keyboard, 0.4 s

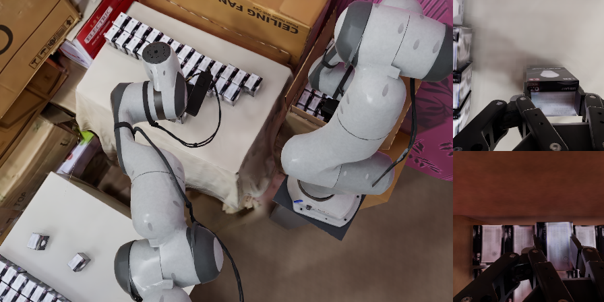R 343 1406 385, -15 92 -35, -87 4 49, 32. L -143 1307 407, 6 99 -11, -36 -8 -93, 45. Camera 1362, 0 98 21, 100 0 0

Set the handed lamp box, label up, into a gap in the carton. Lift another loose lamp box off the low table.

R> f8 L> f1 x1
